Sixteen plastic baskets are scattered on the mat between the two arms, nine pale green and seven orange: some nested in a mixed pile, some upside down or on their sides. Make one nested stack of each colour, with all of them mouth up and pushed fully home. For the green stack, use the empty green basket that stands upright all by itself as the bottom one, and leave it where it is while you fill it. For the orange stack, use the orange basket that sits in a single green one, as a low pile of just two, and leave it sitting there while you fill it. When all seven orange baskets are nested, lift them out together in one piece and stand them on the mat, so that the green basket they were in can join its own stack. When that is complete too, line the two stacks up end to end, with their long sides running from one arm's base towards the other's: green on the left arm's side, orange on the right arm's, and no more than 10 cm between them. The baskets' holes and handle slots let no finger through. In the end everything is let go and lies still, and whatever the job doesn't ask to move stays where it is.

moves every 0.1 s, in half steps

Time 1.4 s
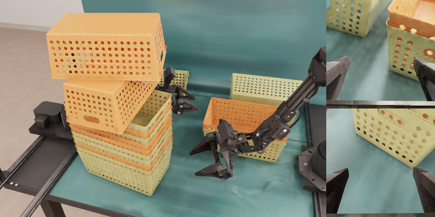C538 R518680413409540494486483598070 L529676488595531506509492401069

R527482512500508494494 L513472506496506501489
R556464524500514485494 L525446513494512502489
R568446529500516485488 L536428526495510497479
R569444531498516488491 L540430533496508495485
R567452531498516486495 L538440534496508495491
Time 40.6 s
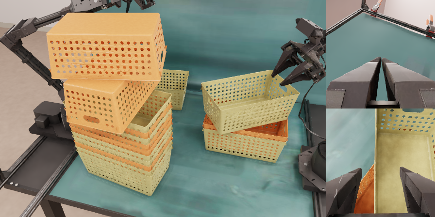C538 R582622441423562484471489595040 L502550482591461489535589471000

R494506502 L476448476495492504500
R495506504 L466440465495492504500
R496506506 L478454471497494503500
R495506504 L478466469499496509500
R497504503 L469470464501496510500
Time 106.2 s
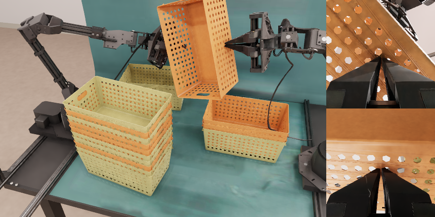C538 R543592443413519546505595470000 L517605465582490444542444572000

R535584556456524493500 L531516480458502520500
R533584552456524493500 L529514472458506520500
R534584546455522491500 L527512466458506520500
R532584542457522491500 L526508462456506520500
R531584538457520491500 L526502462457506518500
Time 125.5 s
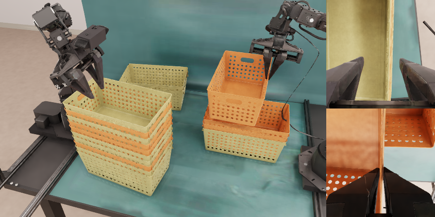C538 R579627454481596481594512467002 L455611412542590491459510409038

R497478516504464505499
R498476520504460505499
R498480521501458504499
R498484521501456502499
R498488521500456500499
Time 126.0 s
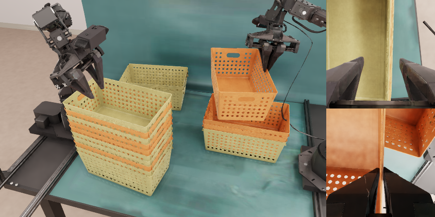C538 R577623458485596477599516499002 L455611412542590491459510409038

R498490521500456500499
R499492523500456500499
R499494523500456500499
R501494523500456500499
R501494523499456498499
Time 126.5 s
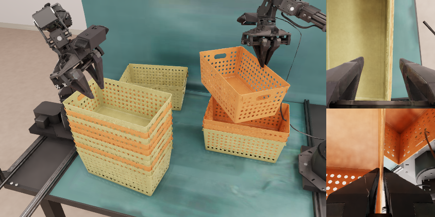C538 R576622463493596472593516534002 L455611412542590491459510409038

R501494523502456499499
R500494521502456499499
R500494521502454499499
R500494519500454500499
R499494517499454498499
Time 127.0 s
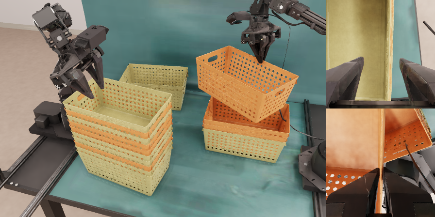C538 R576621469502596472576516563002 L455611412542590491459510409038

R497494516500454500499
R497496516502454499499
R497498518502452499499
R497502518502452499499
R495508518500454500499
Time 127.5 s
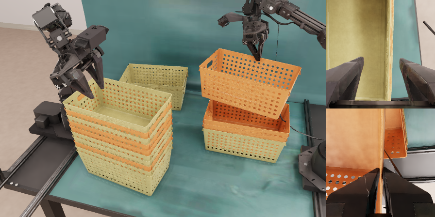C538 R575622474512596475549516586002 L455611412542590491459510409038

R495526516500458500499
R496544514501460497499
R496558508501474497499
R499564498499488498499
R503564495
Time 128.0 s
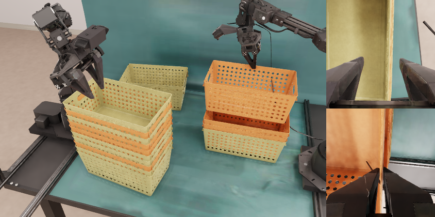C538 R574633477517596478531516594002 L455611412542590491459510409038

R504560492
R506558492
R508560491
R506560492
R508556491
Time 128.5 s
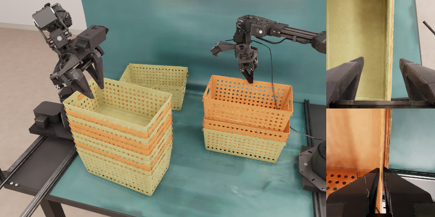C538 R574648477517596477531516594002 L455611412542590491459510409038

R505546490
R506528492
R505522490
R505524490
R504524492
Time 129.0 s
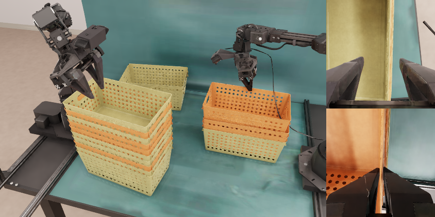C538 R574655477517596478531516594002 L455611412542590491459510409038

R506520492
R506520492
R504520492
R506518492
R504518492
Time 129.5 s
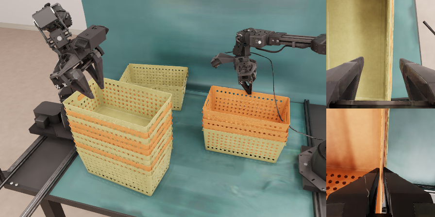C538 R574659477517596478531516594002 L455611412542590491459510409038

R506514492
R504508492
R504506492
R505504490
R504502492
R505502490
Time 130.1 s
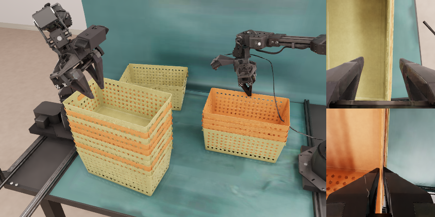C538 R574660477517596478531516594002 L455611412542590491459510409038

R504502492
R502500493
R502500493
R503500495
R503500495
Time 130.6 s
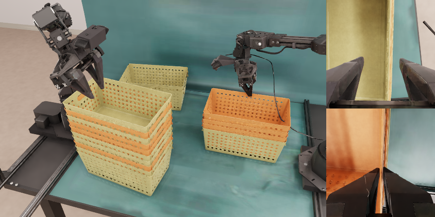C538 R575660476517596478531516594002 L455611412542590491459510409038

R501500496
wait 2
L500530500
L500562500
L499558503
L497560503
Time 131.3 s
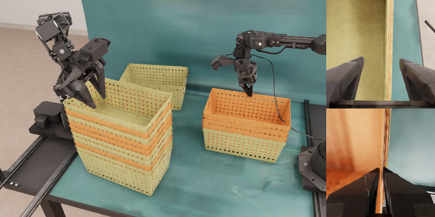C538 R575660476517596478530516594001 L455619411542590491458511410038

L497568505
L499560504497500499492
L499548504498502501492
L499524504498500501495
L501510504
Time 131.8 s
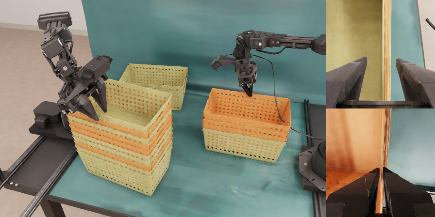C538 R575660476517596478530516594001 L455629411542590490457510410031

L500504506
L500502506
L500500506
L501500504
L501502502500500500470
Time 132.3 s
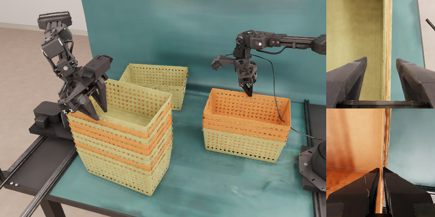C538 R575660476517596478530516594001 L455629411542590490458509410024

L501502502500500500470
L501500502500500500483
hold
hold
hold
L500484500
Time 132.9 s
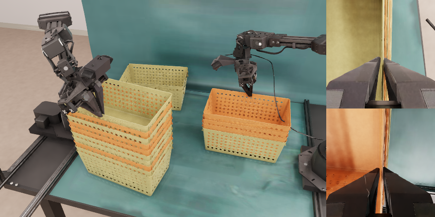C538 R575660476517596478530516594001 L455630412542590490458509410001

L500470500
L500448500
L501436496
L501416496
L502402493
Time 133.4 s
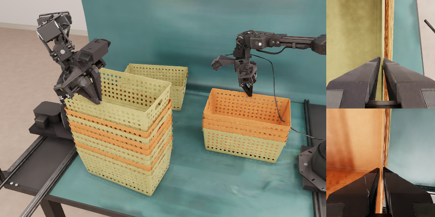C538 R575660476517596478530516594001 L455617412542590490459509409001

L500400494
L503404495
L503440495
L501472496
L501492496
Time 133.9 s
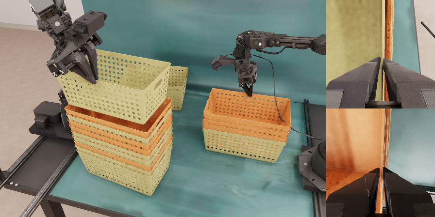C538 R575660476517596478530516594001 L455603413542590490459509409001

L503496495
L502498493
L500498494
L500498494
hold
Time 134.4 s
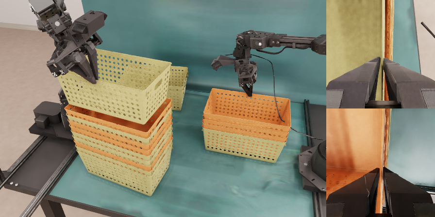C538 R575660476517596478530516594001 L455603412542590490459509409001

hold
hold
hold
L509490527504500499500
L519478553505498496500
L519476553
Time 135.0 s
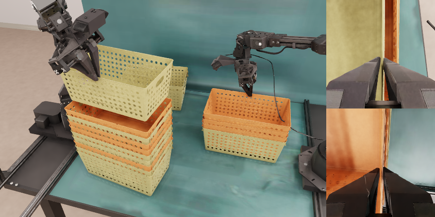C538 R575660476517596478530516594001 L457601416543590492458512410001

L522472562499494498500
L523474570501496497500
L526472582501496497500
L518482562
L519492561503494501500
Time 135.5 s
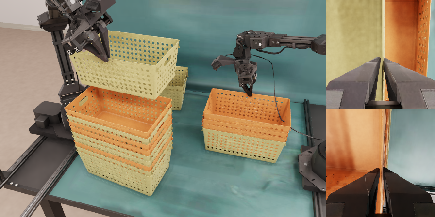C538 R575660476517596478530516594001 L462595429545589494460514409001

L520498569504496501500
L526496582504494501500
L518498562503494501500
R499500498500500500526 L516506558501494502500
R499500498500500500526 L517512566
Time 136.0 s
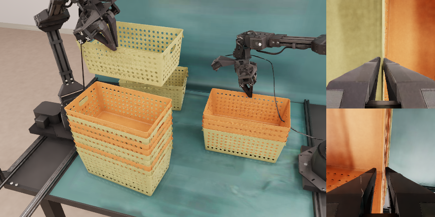C538 R575661476517596478530516594016 L466594443545589497462516409001

R498500501500500500518 L525514578503494501500
L520512557500494500500
R501476504 L517518553501494502500
R501456504 L517526560501496502500
R499438504 L522528577501492502500
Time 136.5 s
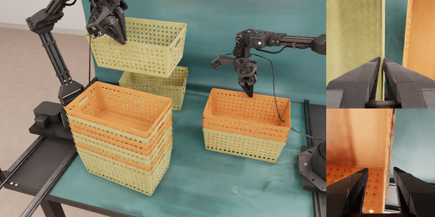C538 R575658475519595476530517594026 L471597457545589499465517408001

R498448507 L518522555498492501500
R488440502506502506500 L516526551499494503500
R477430499507502510500 L516534556501496502500
R468418493508504512500 L521538573501492502500
R475438493507504510500 L515528554498492501500
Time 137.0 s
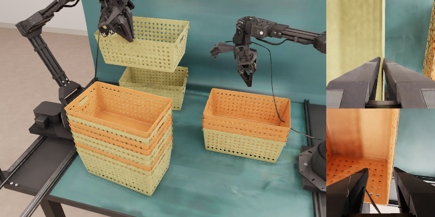C538 R572646474515596478530517594026 L474601471546589502470518406001

R459448490509504514505 L514532550499494503500
R443452487512506517505 L513538555499496503500
R429448481514506523500 L518544570498492501500
R446460484512504517500 L514534550496492501500
R445464484511504520500 L513534548496492501500
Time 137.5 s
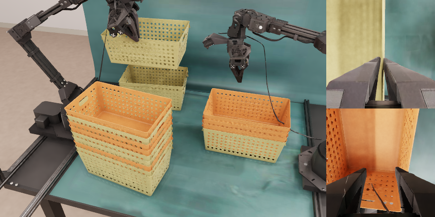C538 R561639471505598483530515594030 L477607484545589504473518405001

R436462485511508522500 L513540553
R424458480514508525500 L516546569498492501500
R445466484511506520500 L512536551496492501500
R442468483511506520506 L511536547496492501500
R434466483512508524506 L511544549496496501500
